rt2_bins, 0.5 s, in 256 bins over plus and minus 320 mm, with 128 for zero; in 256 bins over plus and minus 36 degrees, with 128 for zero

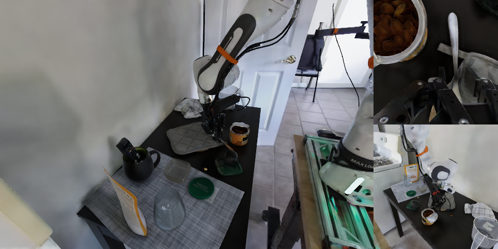R 453 -85 31, -28 13 -95, 42 91 0, 28. Camera 309 569 530, 34 -76 -55, -92 -39 -3

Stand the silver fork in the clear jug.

0 128 128 128 128 127 127 254
